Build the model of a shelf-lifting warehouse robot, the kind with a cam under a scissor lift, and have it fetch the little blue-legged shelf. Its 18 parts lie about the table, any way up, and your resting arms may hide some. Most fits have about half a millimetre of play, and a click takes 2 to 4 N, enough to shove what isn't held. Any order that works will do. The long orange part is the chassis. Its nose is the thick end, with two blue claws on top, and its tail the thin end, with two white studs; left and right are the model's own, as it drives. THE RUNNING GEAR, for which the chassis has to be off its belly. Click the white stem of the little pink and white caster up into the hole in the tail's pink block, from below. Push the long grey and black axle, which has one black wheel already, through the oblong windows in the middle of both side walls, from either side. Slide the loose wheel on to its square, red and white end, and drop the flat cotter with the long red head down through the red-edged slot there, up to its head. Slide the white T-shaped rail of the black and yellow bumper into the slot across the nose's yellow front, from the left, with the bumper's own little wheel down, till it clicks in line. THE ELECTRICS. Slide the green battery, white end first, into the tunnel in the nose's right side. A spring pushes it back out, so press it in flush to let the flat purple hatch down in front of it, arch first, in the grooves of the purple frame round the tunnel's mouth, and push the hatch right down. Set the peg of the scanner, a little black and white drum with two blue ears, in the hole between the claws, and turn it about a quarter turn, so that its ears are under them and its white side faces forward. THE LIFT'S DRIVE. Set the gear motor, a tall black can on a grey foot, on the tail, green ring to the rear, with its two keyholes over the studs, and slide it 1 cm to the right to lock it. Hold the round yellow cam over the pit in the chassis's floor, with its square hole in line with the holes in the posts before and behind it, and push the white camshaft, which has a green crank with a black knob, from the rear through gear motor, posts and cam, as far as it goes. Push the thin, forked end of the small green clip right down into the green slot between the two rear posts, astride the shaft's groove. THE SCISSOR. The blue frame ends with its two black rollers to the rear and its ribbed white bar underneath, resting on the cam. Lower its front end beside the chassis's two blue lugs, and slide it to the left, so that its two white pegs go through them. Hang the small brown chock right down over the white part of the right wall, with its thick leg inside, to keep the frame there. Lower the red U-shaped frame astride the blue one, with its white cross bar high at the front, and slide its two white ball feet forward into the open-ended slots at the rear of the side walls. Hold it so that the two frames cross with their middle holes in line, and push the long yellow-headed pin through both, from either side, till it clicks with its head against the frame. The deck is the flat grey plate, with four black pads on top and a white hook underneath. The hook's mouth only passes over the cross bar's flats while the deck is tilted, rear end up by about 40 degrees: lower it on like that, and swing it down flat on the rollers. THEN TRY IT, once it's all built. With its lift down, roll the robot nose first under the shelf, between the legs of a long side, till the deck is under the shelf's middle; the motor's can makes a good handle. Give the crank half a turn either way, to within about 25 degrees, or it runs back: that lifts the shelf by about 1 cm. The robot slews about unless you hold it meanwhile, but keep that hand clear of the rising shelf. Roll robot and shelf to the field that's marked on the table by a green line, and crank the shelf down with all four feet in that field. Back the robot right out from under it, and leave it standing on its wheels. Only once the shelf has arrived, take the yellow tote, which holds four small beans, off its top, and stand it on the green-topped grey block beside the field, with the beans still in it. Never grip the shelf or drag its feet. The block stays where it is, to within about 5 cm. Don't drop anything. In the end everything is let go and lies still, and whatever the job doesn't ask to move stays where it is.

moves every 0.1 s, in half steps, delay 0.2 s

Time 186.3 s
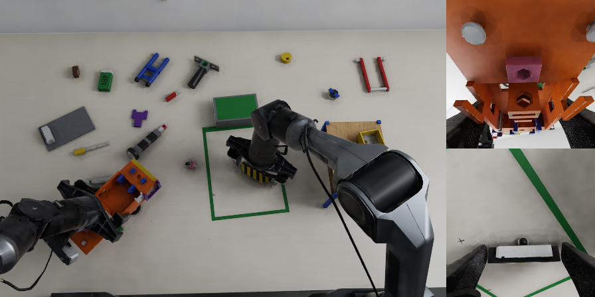C566 R519709329495600491586500449094 L440697306532587538425499566080

R500484504
R502468504
R502458504
R503456502
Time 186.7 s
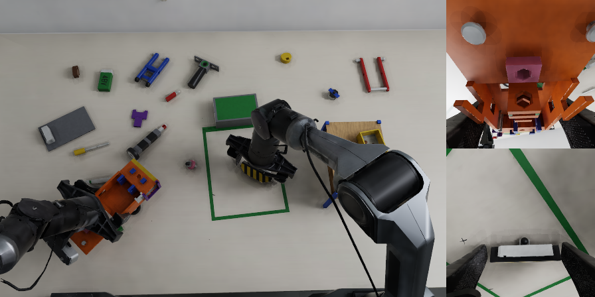C566 R519708330495600492586501449094 L440697306532587538425499566080

R504468500
R506474499
R506476499
R506474499
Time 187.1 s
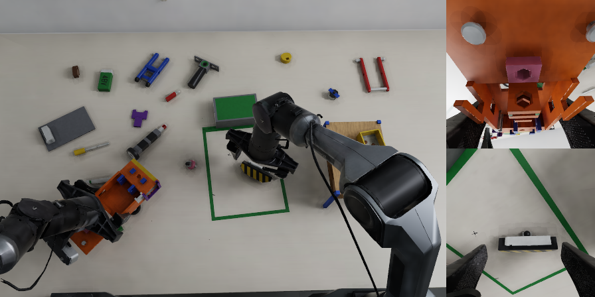C566 R519702331494600493586502449094 L440697306532587538425499566080

R506474499
R506474499
R507476500
R507480500
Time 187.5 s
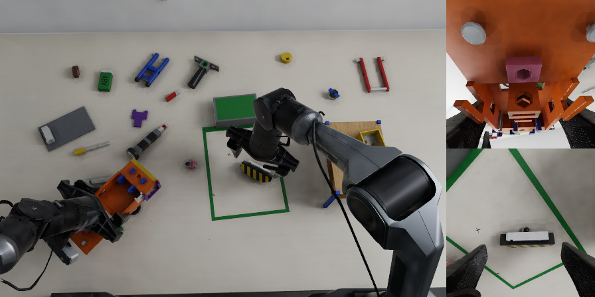C566 R519699331494600493586502449094 L440697306532587538425499566080

R506486499
R506490499
R506492499
R506492499
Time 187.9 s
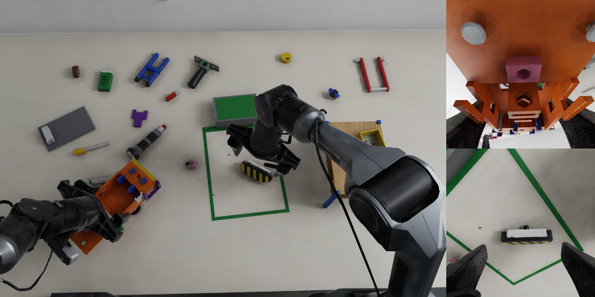C566 R519697331494600493586502448094 L440697306532587538425499566080

R506494499
R504494500
R502496501
R502498501
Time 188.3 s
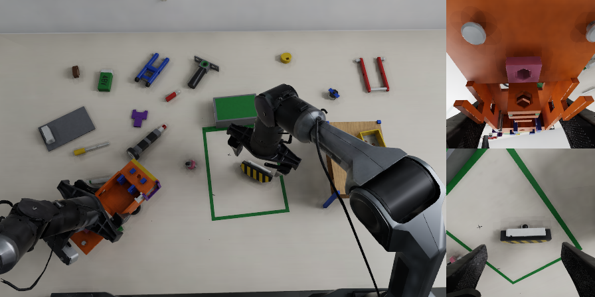C566 R519697331494600492586501448094 L440697306532587538425499566080

hold
hold
R501500498502490497500
R499502497505482496500
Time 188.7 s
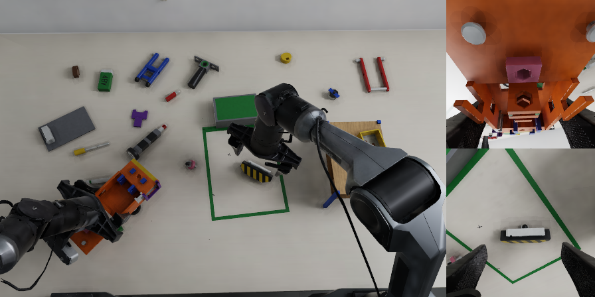C566 R519696331494600492586501449094 L440697306532587538425499566080

R499502494506472494500
R499502490505462491500
R500502488505456491500
R501504487505452489500
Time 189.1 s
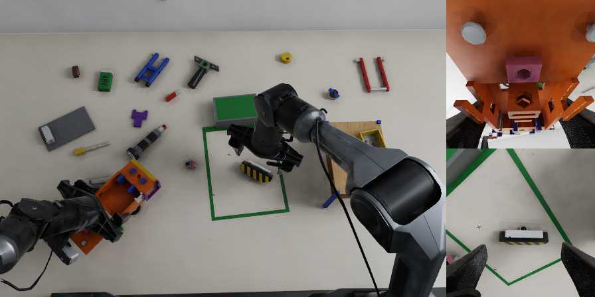C566 R520696331497600494589500455094 L440697306532587538425499566080

R503504488505450489500
R501506487506450487500
R503508488504450486500
R503510488504450486500
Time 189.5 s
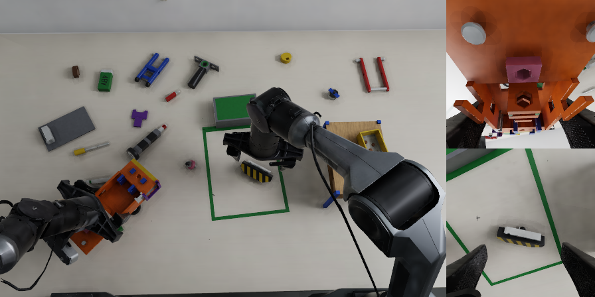C566 R520696331503600498598497478094 L440697306532587538425499566080

R503510488501450487500
R503508488501450487500
R502508489501450487500
R502508489502450485500
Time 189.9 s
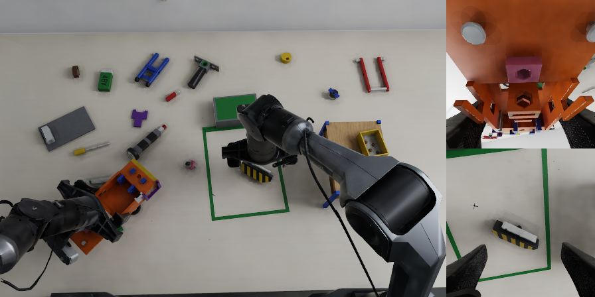C566 R521696330510600502599490504094 L440697306532587538425499566080

R501508491502450485500
R501508491502450485500
R500508493501450487500
R500508493500450486500
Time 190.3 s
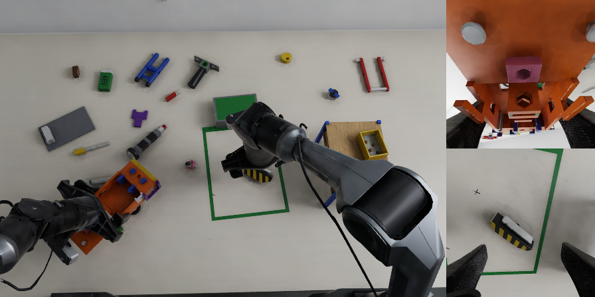C566 R522697329516599506594483528094 L440697306532587538425499566080

R497508493500450486500
R497508493500450486500
R497510493498450485500
R497510493499450483500
